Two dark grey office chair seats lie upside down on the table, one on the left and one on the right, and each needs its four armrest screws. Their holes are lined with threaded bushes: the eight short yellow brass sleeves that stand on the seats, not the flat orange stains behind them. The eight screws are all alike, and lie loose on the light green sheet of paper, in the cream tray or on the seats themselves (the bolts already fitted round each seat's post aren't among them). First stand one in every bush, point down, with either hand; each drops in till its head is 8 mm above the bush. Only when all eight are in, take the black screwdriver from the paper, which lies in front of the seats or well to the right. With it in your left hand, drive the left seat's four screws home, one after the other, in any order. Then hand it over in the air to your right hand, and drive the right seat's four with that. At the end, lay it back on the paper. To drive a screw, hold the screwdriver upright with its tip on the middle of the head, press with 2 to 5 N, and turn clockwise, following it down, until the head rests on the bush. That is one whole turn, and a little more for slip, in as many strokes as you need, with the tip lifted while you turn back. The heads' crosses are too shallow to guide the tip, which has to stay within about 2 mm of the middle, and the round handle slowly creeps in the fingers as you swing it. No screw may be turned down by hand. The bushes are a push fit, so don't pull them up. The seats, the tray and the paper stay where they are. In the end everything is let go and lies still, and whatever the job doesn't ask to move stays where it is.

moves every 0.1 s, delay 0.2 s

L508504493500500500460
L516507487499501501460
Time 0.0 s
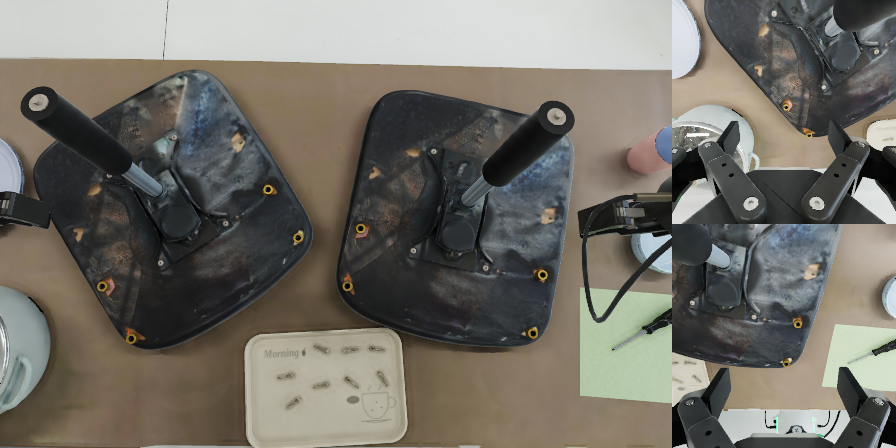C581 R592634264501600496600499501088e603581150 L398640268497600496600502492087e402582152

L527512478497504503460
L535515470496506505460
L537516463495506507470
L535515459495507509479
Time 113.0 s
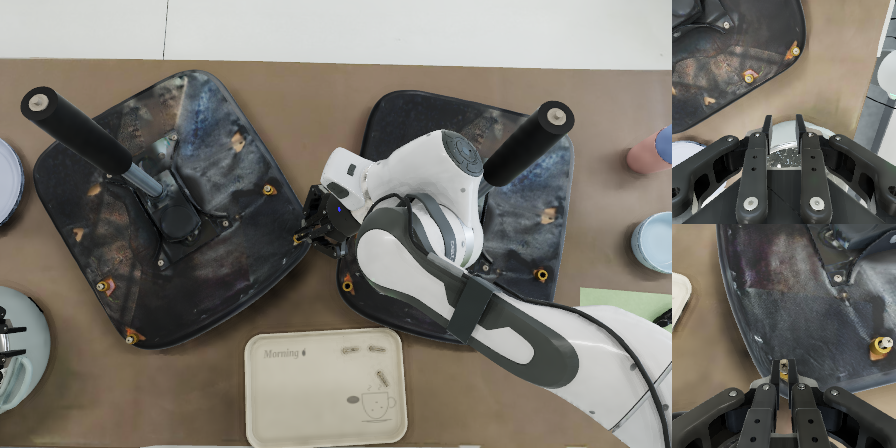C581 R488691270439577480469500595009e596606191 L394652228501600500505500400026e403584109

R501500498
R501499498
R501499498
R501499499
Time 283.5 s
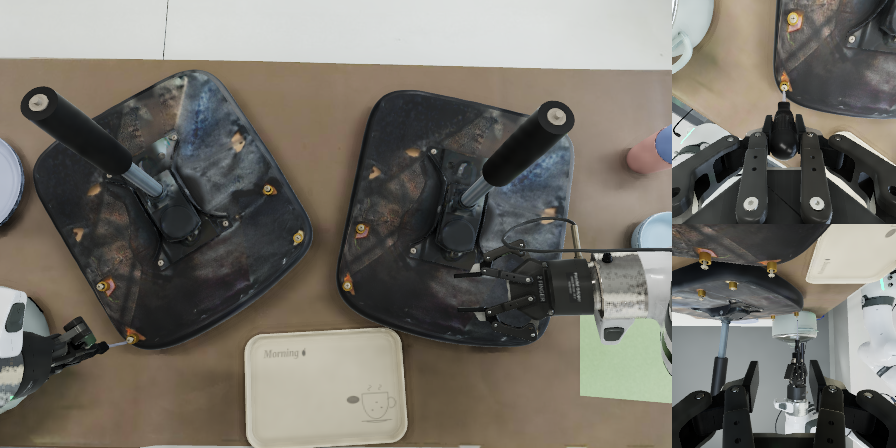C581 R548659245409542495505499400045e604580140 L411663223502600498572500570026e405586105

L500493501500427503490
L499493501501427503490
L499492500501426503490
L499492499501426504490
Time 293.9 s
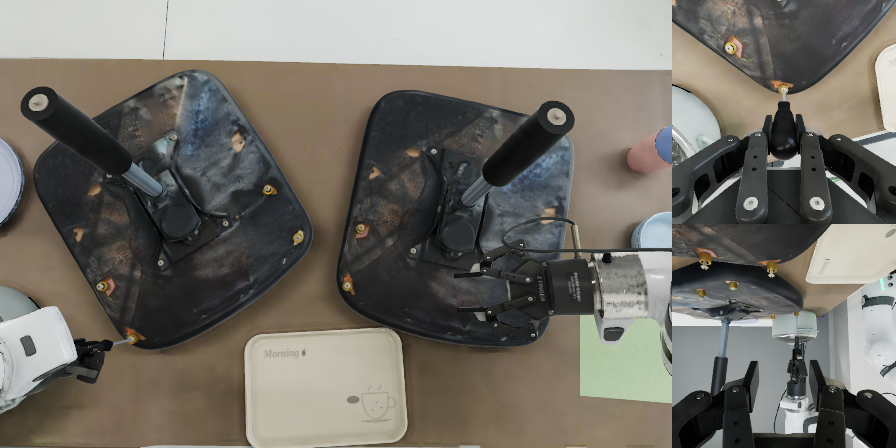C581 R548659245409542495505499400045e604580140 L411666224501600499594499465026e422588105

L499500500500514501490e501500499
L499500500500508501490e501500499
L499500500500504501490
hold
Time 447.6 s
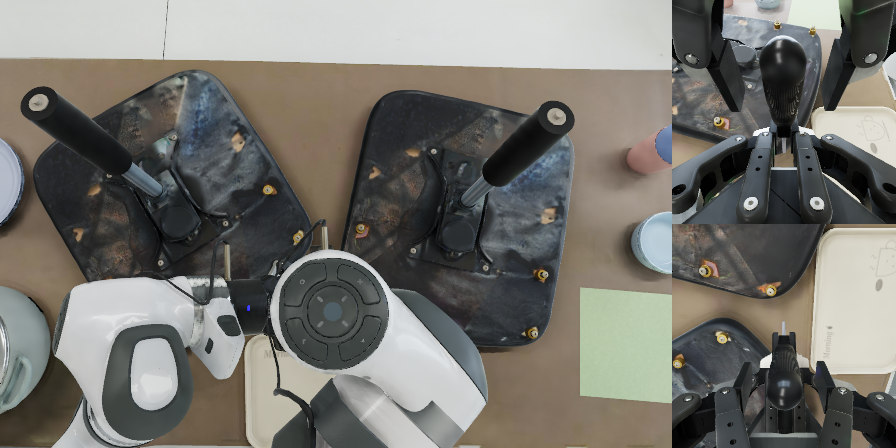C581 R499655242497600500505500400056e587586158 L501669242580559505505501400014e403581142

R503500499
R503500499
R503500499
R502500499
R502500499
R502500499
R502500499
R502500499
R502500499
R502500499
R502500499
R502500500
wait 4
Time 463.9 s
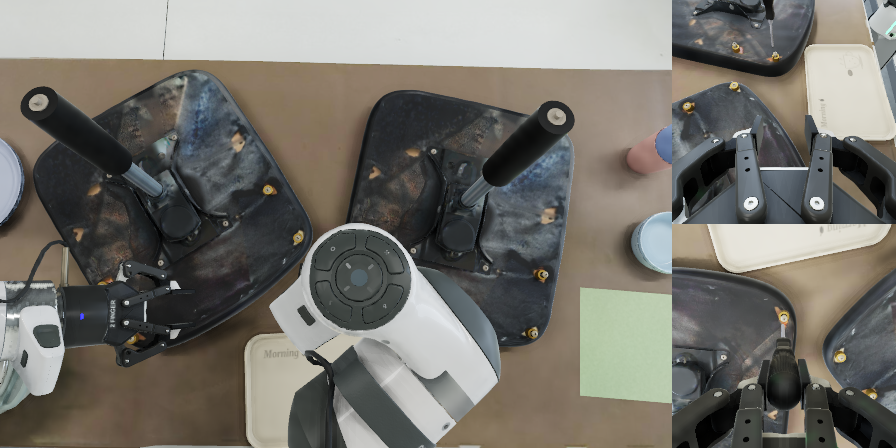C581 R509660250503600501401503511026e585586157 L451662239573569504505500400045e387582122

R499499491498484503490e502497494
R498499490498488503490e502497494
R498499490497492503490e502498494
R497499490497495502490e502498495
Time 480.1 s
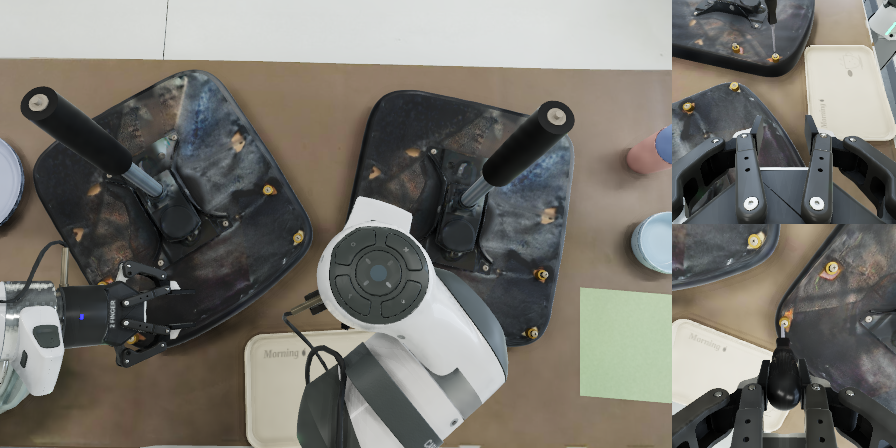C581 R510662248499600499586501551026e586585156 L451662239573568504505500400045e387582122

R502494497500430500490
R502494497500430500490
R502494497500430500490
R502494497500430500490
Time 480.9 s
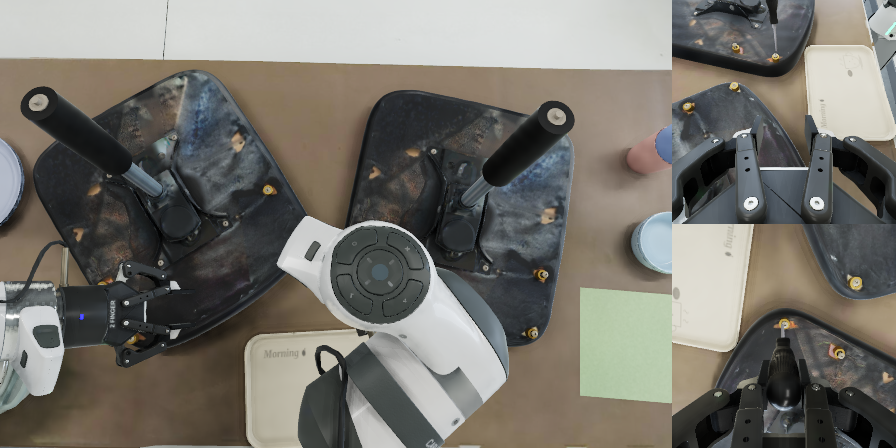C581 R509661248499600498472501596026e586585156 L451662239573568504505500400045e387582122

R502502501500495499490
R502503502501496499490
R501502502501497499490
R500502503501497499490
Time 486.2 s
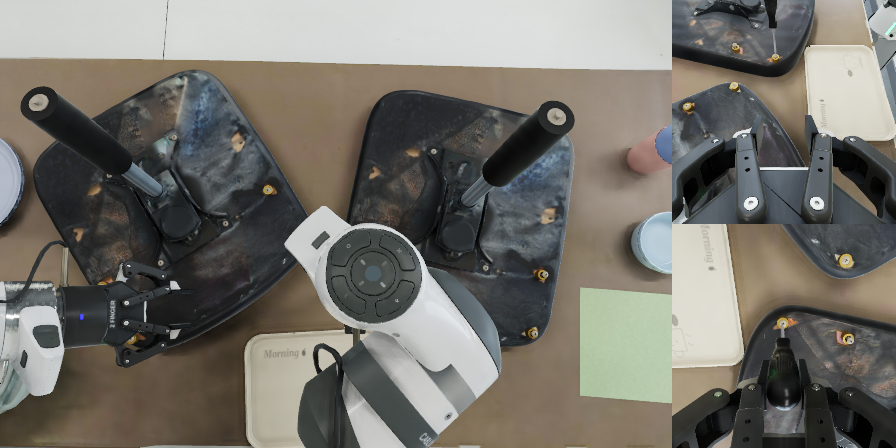C581 R510664249500600499505501600026e586586157 L451662239573568504505500400045e387582122

R501500497500531500490e501499498
R501500497500528500490e501499498
R501500497500522500490e501499497
R501500497500516500490e501499497
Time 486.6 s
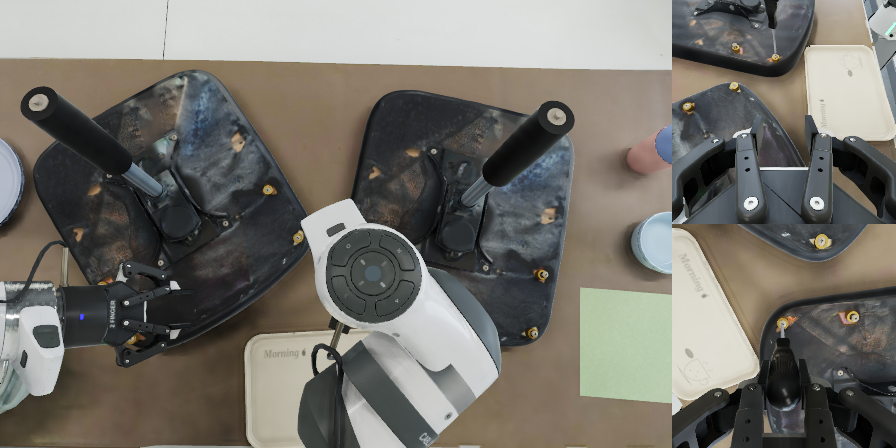C581 R510664248500600499537501593026e586586157 L451662239573568504505500400045e387582122

R501500497500510500490e501499497
R501500497500506500490
R501500497500504501490
R501500497
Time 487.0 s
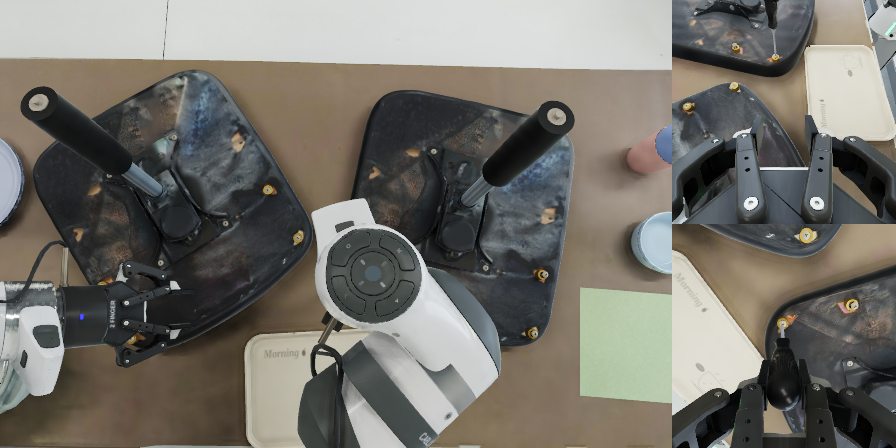C581 R510665248500600499550501587026e586586157 L451662239573568504505500400045e387582122

R501500497
R501500497
R501500497
R501500497
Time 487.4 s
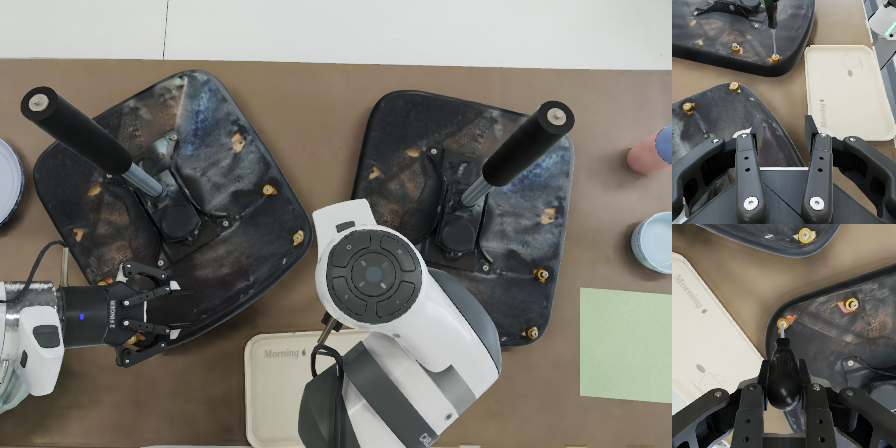C581 R510665248500600499551501586026e586586157 L451662239573568504505500400045e387582122

R501500497
R501499497500504500490e501499498
R501500497500507500490e501499498
R501500497500513500490e501499498
R501500497500519500490e501499498
R501500497500525500490e501499498
R501500497500529500490e501499498
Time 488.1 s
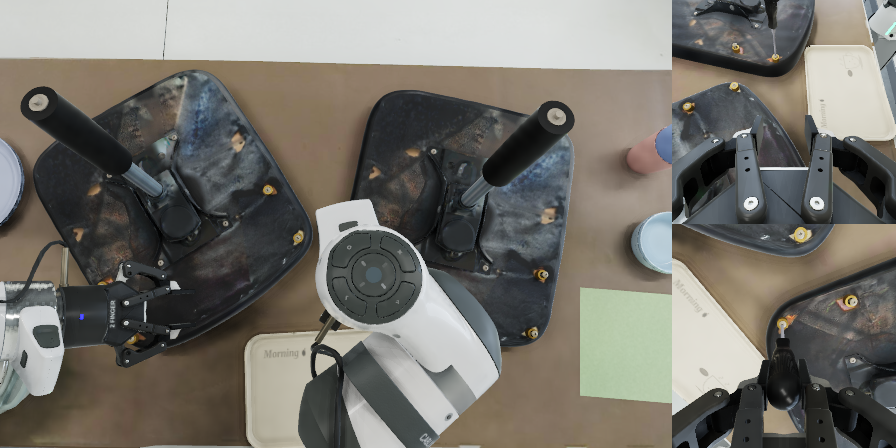C581 R510665248500600499557501582026e586586157 L451662239573568504505500400045e387582122

R501500497500532500490e501499498
R500500497500534500490e501499498
R500500497500536500490e501499498
R500500497500536500490e501499498
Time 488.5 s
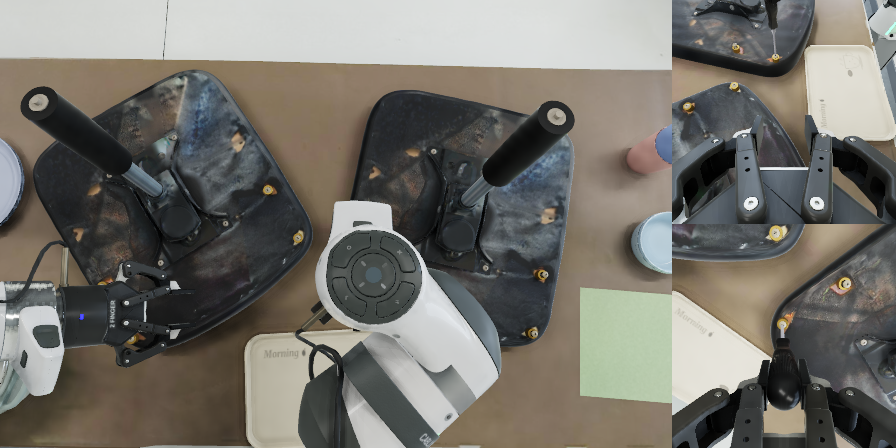C581 R510665248500600499578501563026e586586156 L451662239573568504505500400045e387582122

R501500497500534500490e501499498
R501499497500531500490e501499498
R501499498500527500490e501499498
R501499498500522500490e501499498
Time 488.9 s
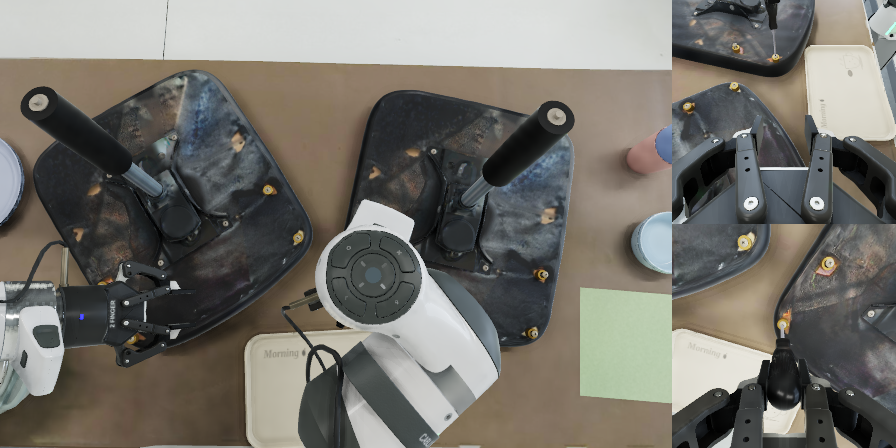C581 R510665248500600499594500533026e586586156 L451662239573568504505500400045e387582122

R501499498500516500490e501499498
R501499498500510500490e501499498
R501499498500506500490
R501499498500504500490
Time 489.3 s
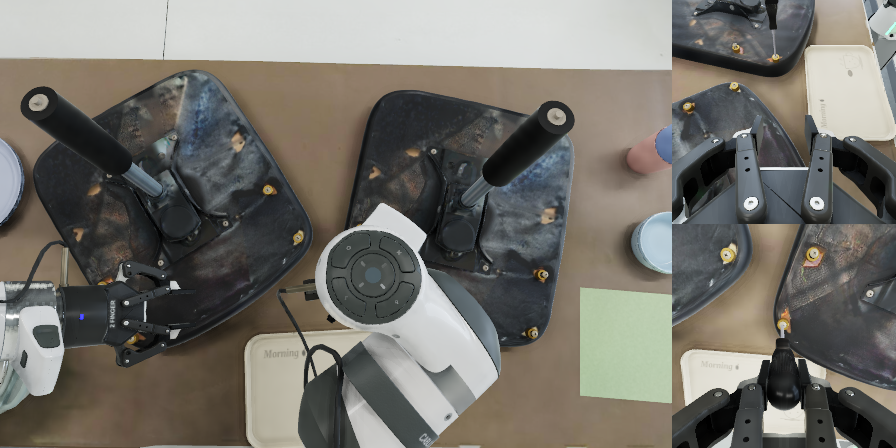C581 R510665248500600500599500513026e586586156 L451662239573568504505500400045e387582122

R501499498
R501499498
R501499498
R501499498
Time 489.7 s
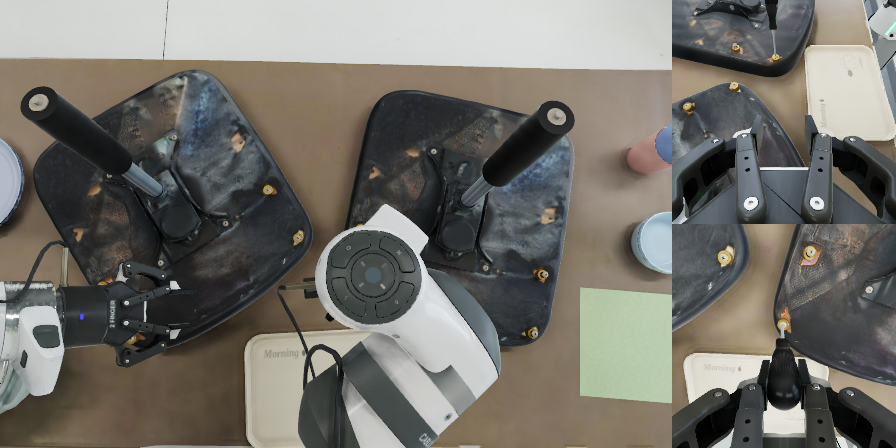C581 R510665248500600500600500510026e586585156 L451662239573568504505500400045e387582122

R501499498
R501499498
R501499498
hold
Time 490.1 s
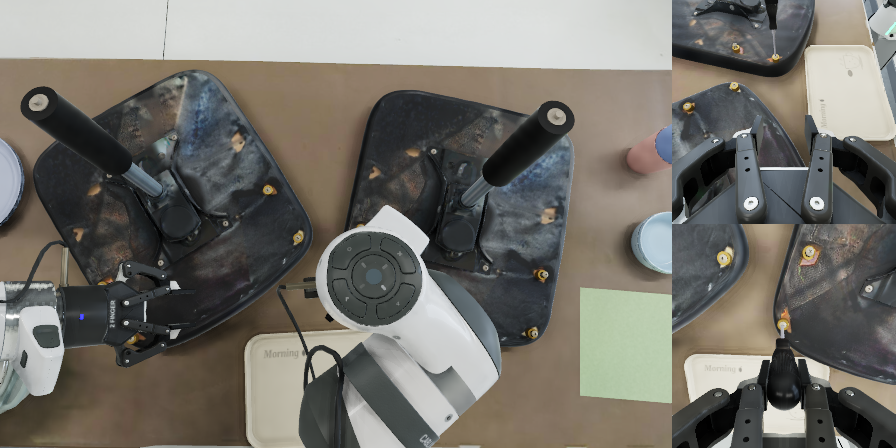C581 R510665248500600500600500509026e586585156 L451662239573568504505500400045e387582122

hold
hold
hold
R500499499499501500490e500500500
R500500499499505500490e500500500
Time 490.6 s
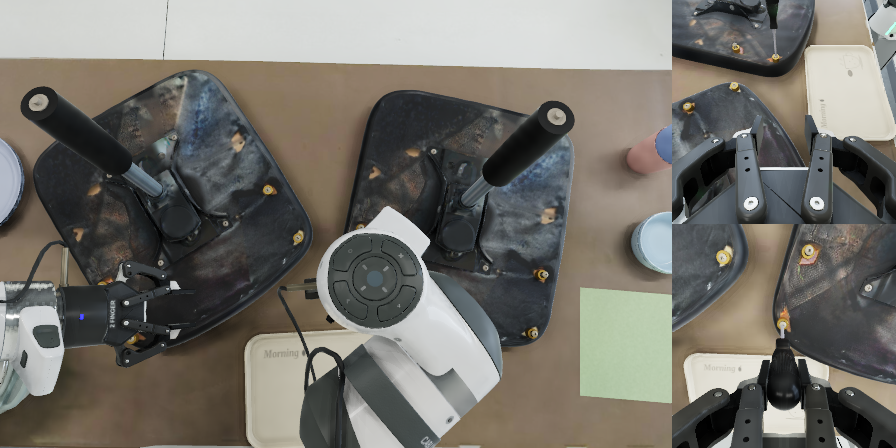C581 R510665248500600500600500509026e586585156 L451662239573568504505500400045e387582122

R499500499499511500490e500500500
R499500499499517500490e500500500
R499500499499522500490e500500501
R499500499499527500490e500500501
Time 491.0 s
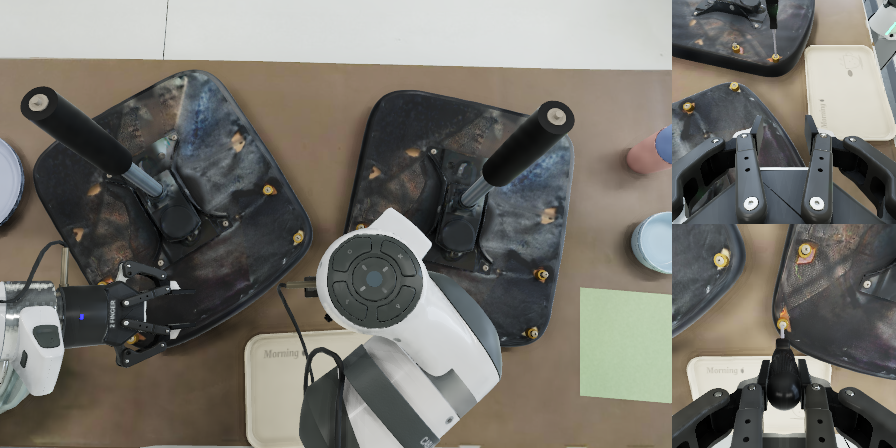C581 R510665248500600500600500502026e586585156 L451662239573568504505500400045e387582122

R499500499499530500490e500500501
R499500500499533500490e500500501
R499500500499534500490e500500501
R499500500499534500490e500500501
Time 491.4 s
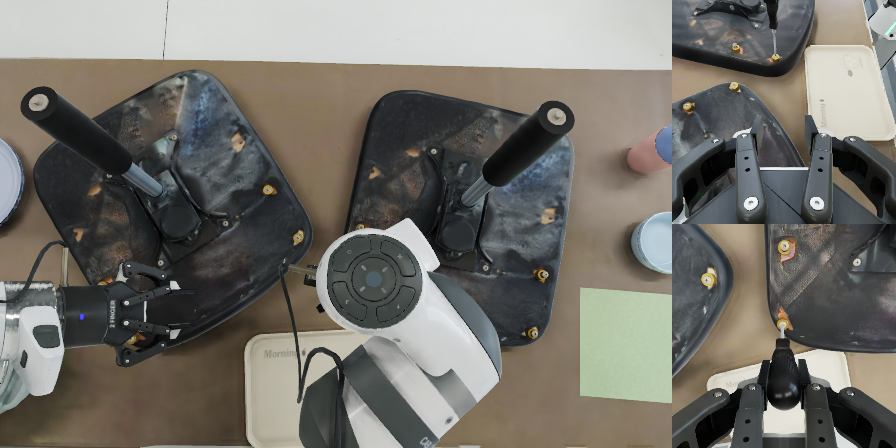C581 R510665247500600500597500474026e586585156 L451662239573568504505500400045e387582122

R499500500499532500490e500500501
R499500500499529500490e500500501
R499501500499525500490e500501501
R499501500499520500490e500501502
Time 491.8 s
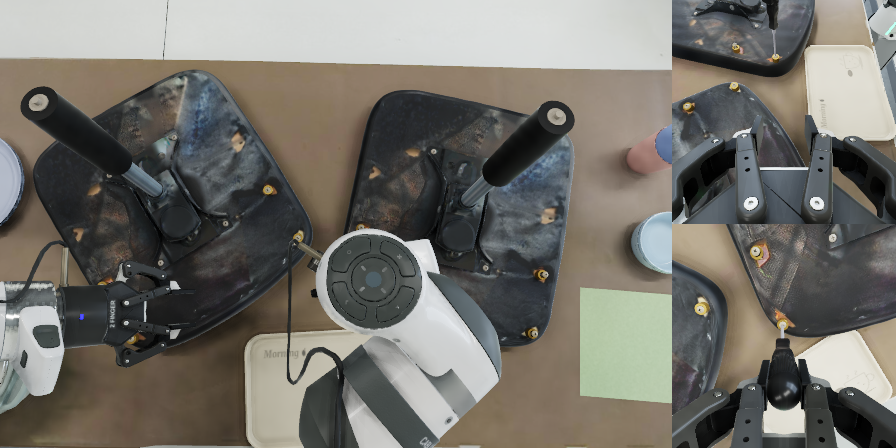C581 R510665247500600500582500443026e586585156 L451662239573568504505500400045e387582122

R499500500499514500490e500501502
R499500500499508500490e500501502
R499500500499504500490
hold
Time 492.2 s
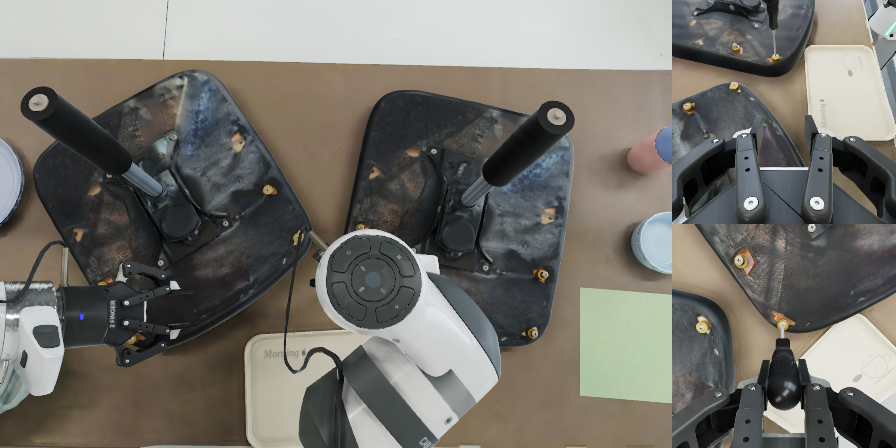C581 R510665247500600500569500427026e586585156 L451662239573568504505500400045e387582122

hold
hold
hold
hold
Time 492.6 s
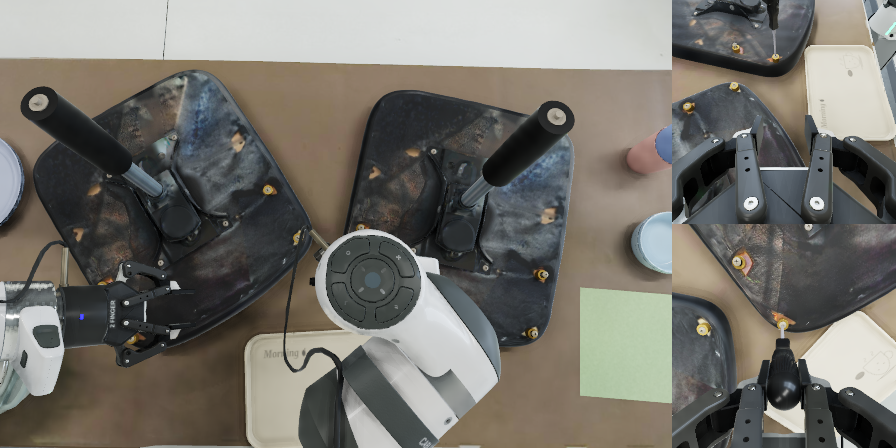C581 R510665247500600500567500426026e586585156 L451662239573568504505500400045e387582122

hold
hold
hold
R499500501500501500490e499501501
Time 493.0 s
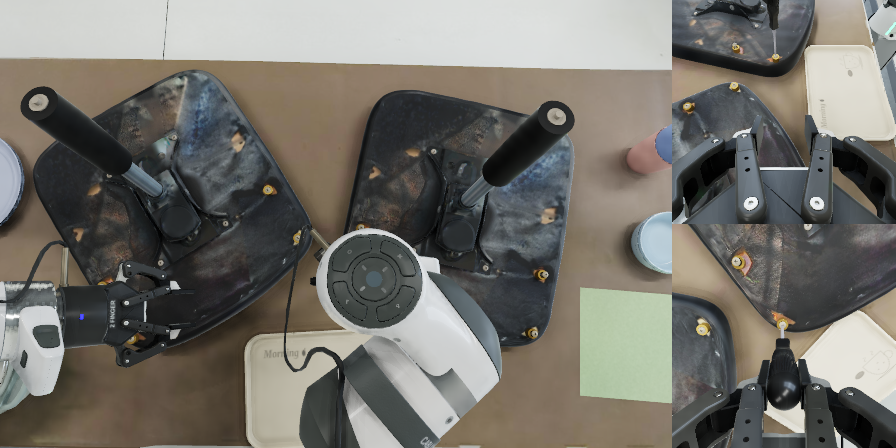C581 R510665247500600500567500426026e586585156 L451662239573568504505500400045e387582122

R499500501500505500490e499501501
R499500501500511500490e499501501
R499500501500517500490e499501501
R499501501500522500490e499501501
R499501501500527500490e499501501
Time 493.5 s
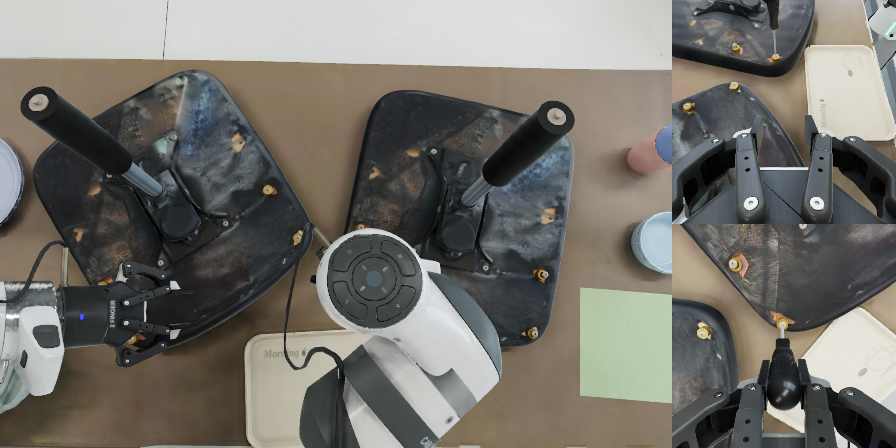C581 R510665247500600500562500421026e586585156 L451662239573568504505500400045e387582122

R499501501500530500490e499501501
R499501502500533500490e499501501
R499501502500534500490e499501501
R499501502500533500490e499501501
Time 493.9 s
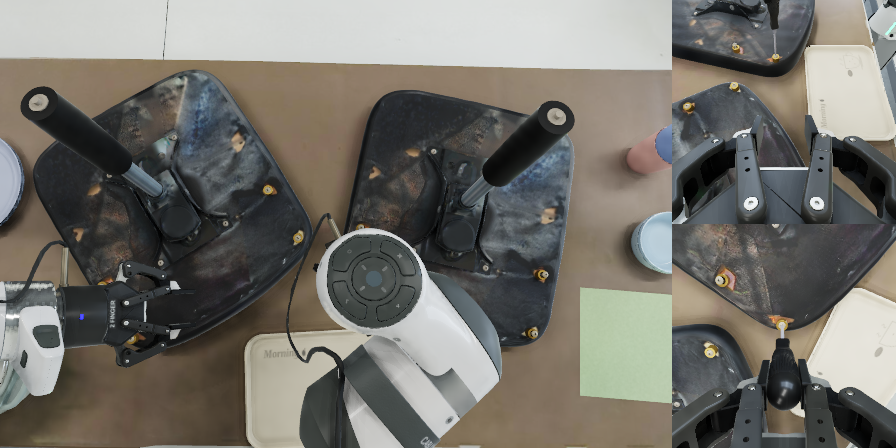C581 R510665247501600500537500407026e586585156 L451662239573568504505500400045e387582122

R499501502500532500490e499501501
R498501502500529500490e499501501
R498501502500526500490e498501501
R498501502500520500490e498501501
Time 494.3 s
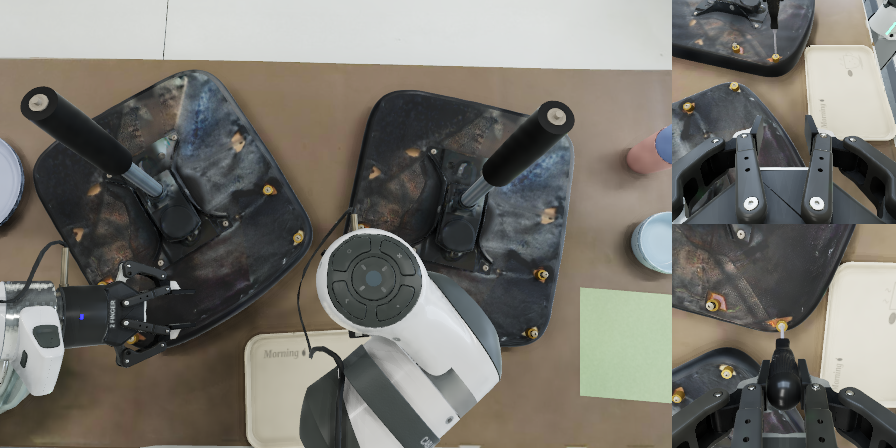C581 R510665247501600500503499400026e586585156 L451662239573568504505500400045e387582122

R498501502500514501490e498501501
R498501502500508501490e498501501
R498501502500504501490
R497500502
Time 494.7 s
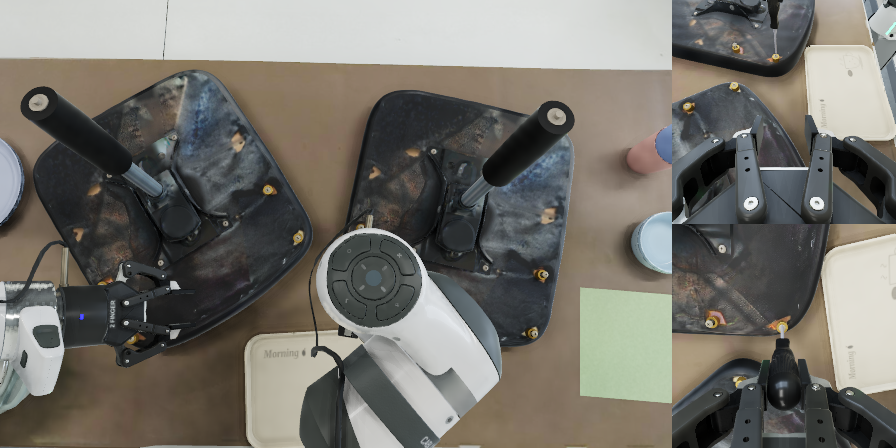C581 R510665247501600499483499401026e586585156 L451662239573568504505500400045e387582122

R496499501
R496498501
R496498501
R496498501
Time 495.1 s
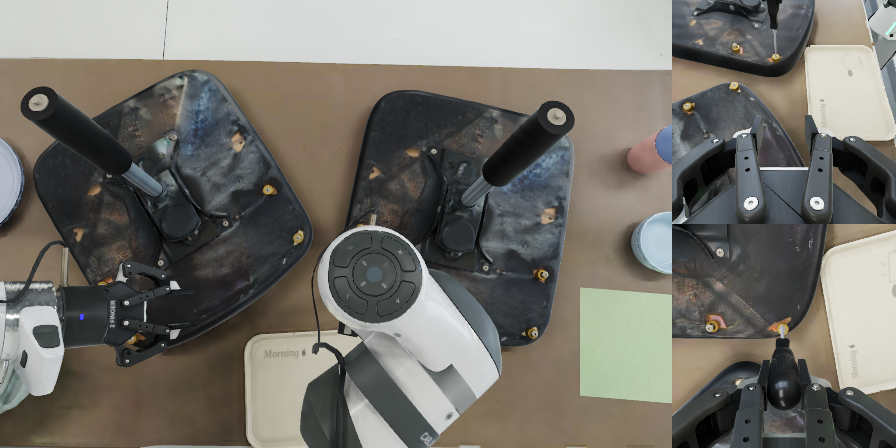C581 R510666247501600499481499402026e586585156 L451662239573568504505500400045e387582122

R497498502
R497498502
R497498502
R497499502
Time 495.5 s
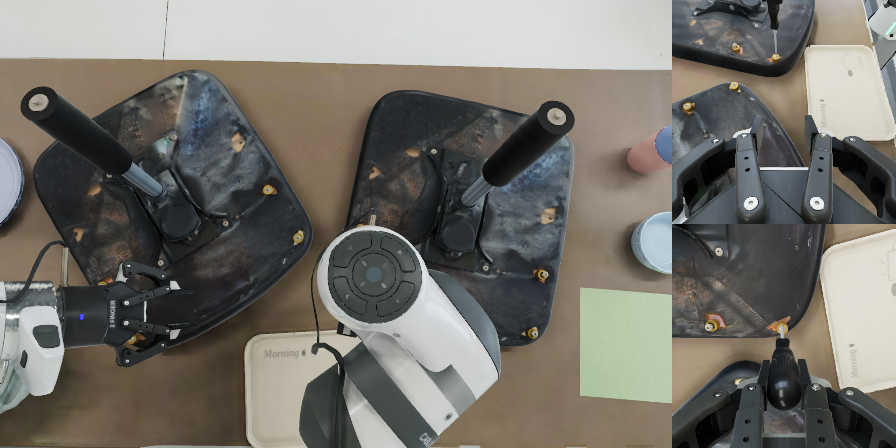C581 R510666247501600499480499402026e586585156 L451662239573568504505500400045e387582122

R498499502
R498499502
R498499502
R499499501
hold
hold
hold
hold
R500501500
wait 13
R500496499
R500490499
R500489500
R500489499
R501489499
R504491498
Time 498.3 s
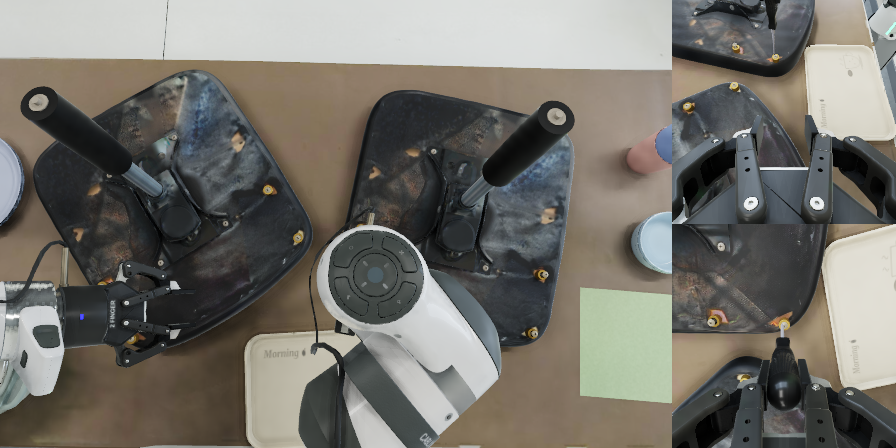C581 R509665248500600500480500402026e586585156 L451662239573568504505500400045e387582122

R505493498499482498490
R506494498499463498490
R506495498499449498490
R507495499499443498490
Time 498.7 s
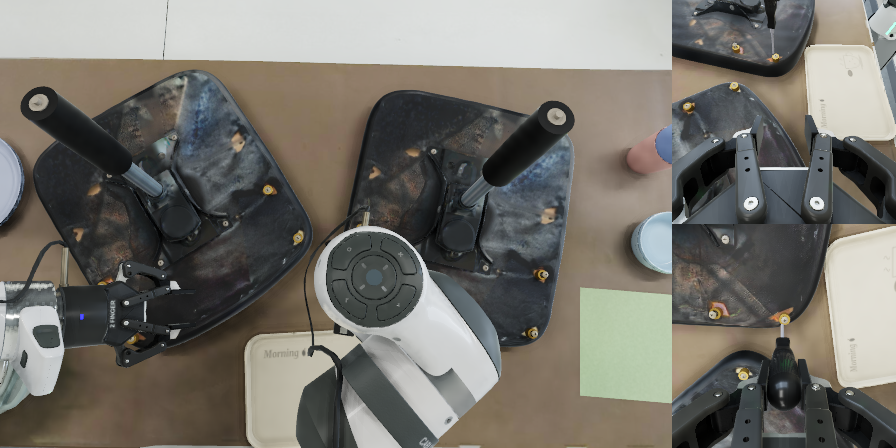C581 R508664248499600500490500401026e586585156 L451662239573568504505500400045e387582122

R507496500499441498490
R508496501500440498490
R508497501500458498490
R508498501500476498490
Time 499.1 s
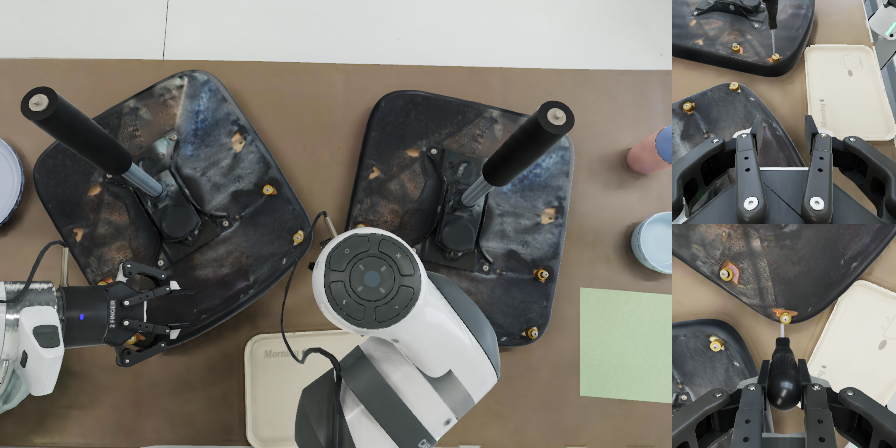C581 R508663247498600500547501412026e586585156 L451662239573568504505500400045e387582122

R508499500500490498490
R507499500500496498490
R508500500
R508501501
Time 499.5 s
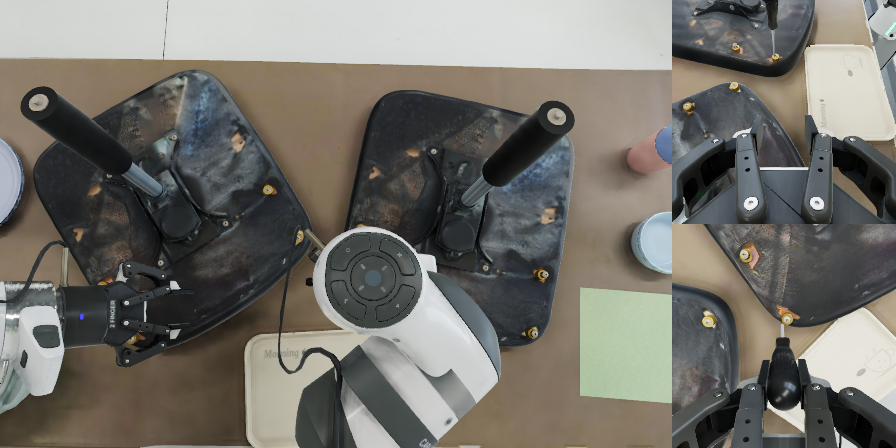C581 R508663247498600500569501428026e586585156 L451662239573568504505500400045e387582122

R509501501
R509501501
R509500501
R509500501
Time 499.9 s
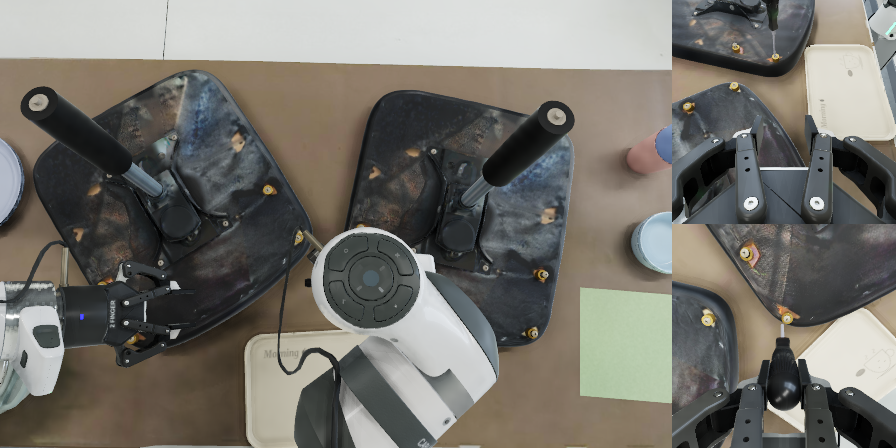C581 R507664247498600500570501428026e586585156 L451662239573568504505500400045e387582122

R509500501
R509500501
R507500500
R506501499
R504500498
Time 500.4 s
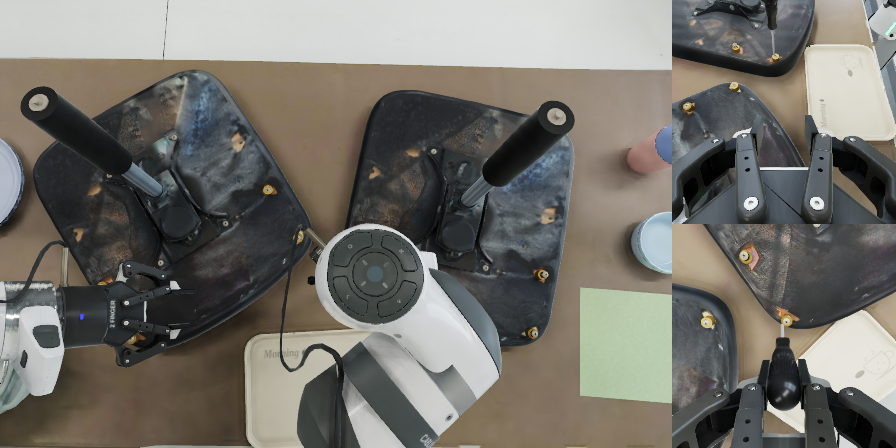C581 R508664248498600499570501428026e586586157 L451662239573568504505500400045e387582122

R503500498
R502499498
R502499499
R502499499
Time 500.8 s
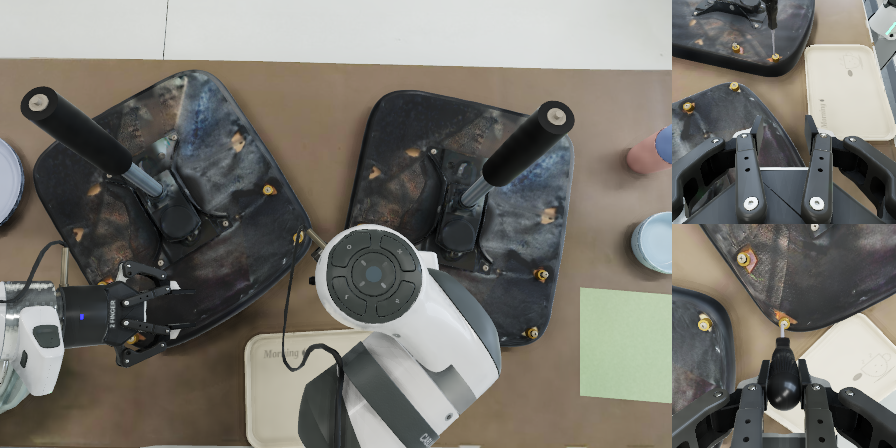C581 R509665248500600500570500429026e586586157 L451662239573568504505500400045e387582122

R502500499
hold
hold
R501500499
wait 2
R500500500
R500501501
R499502501
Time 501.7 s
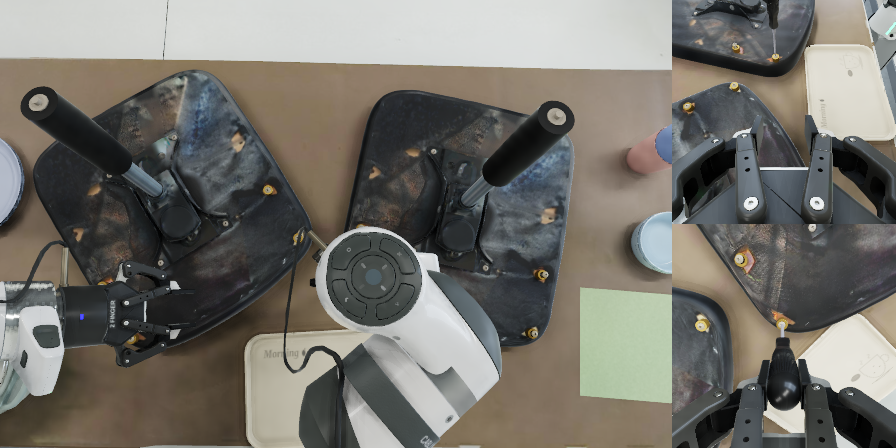C581 R510665247500600500570499429026e586585156 L451662239573568504505500400045e387582122

R499502501
R499502502
R499502502
R499502502
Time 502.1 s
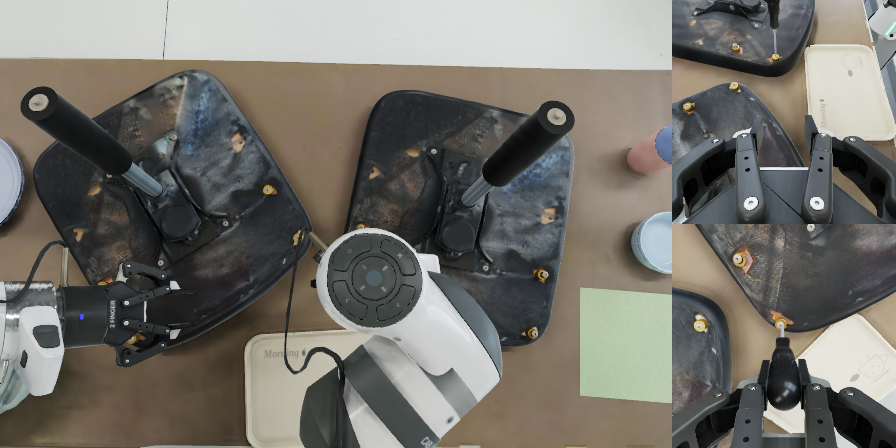C581 R510665247500600499570499429026e586585156 L451662239573568504505500400045e387582122

R499502502
R499502502
R499502501
R499502501
R499502501
R500502501
R500502500
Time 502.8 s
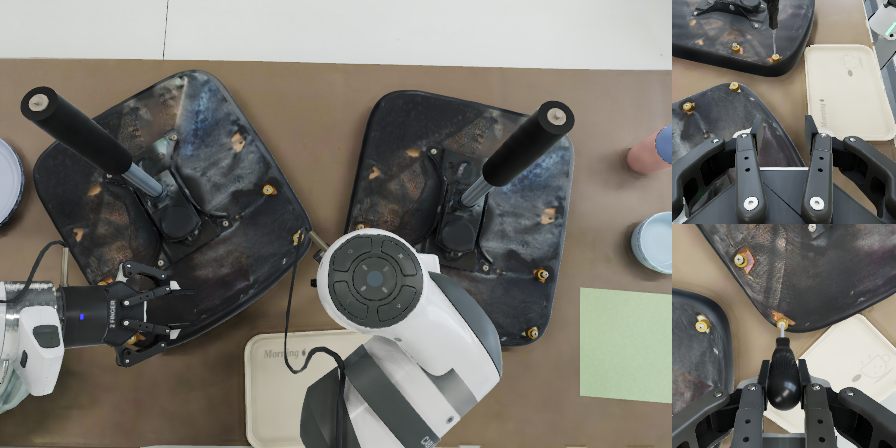C581 R510665247500600500570500429026e587585156 L451662239573568504505500400045e387582122

R500502500
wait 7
R499501500500501500490e500500501
R499501500500506500490e500500501
R499501500500512500490e500500501
R499501500500519500490e500500500
R499501499500525500490e500500500
R499501499500530500490e500500500
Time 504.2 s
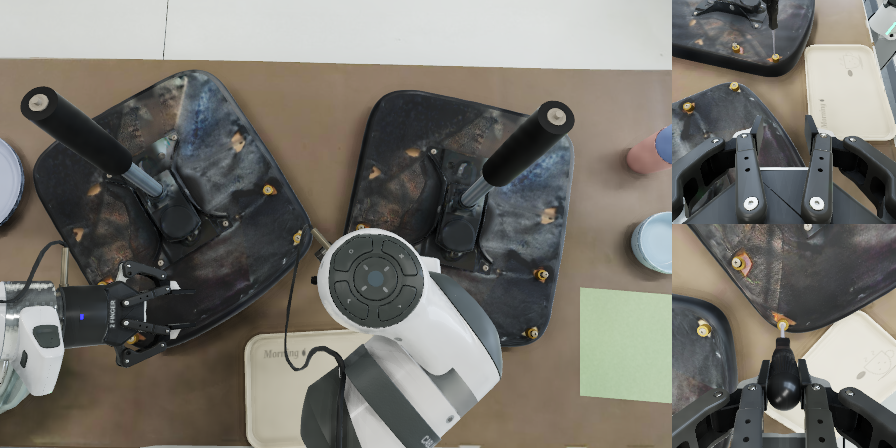C581 R510665247500600500564500423026e587585156 L451662239573568504505500400045e387582122

R499501499499532500490e500500500
R499500498499534500490e500500500
R499498498499533500490e500500500
R498498498499532500490e500500500
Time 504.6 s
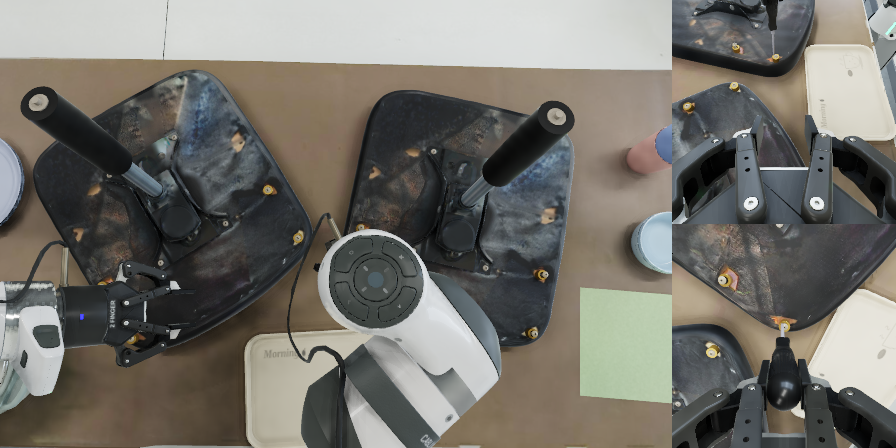C581 R510666248500600501538501407026e587585156 L451662239573568504505500400045e387582122

R498498497499528500490e500500500
R498498497499523500490e500500500
R498498497499516500490e500500500
R498498497499509500490e500500500
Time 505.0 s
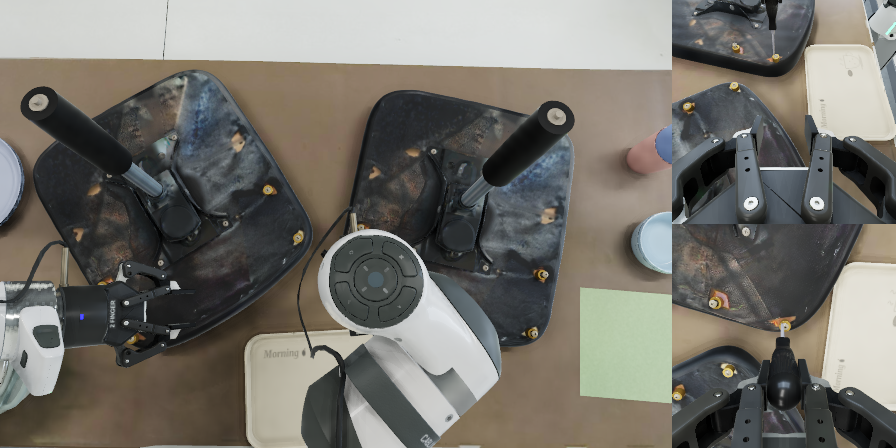C581 R510666248500600501506501400026e587585156 L451662239573568504505500400045e387582122

R498498497499504500490
R498498497
R498498497
R498498497
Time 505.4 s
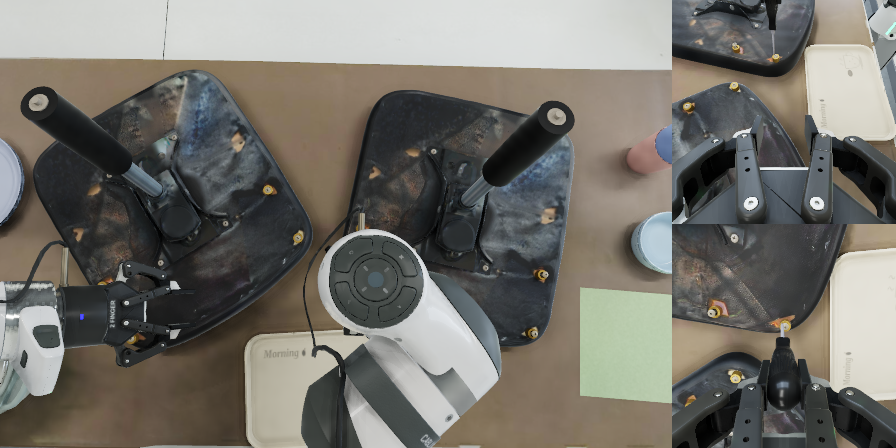C581 R510666248500600501496501400026e587585156 L451662239573568504505500400045e387582122

R498498497
R499498497
R499498498
R499498498
R500498498
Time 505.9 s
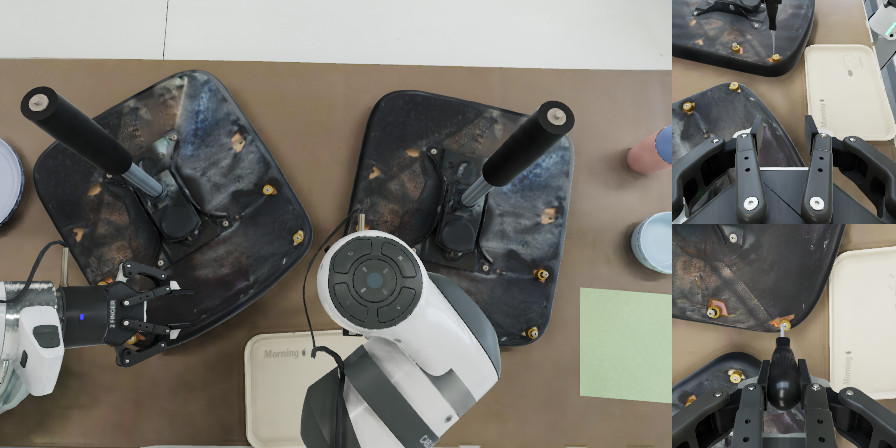C581 R509666248500600501496501400026e587585156 L451662239573568504505500400045e387582122

R500498498
R500498499
hold
hold
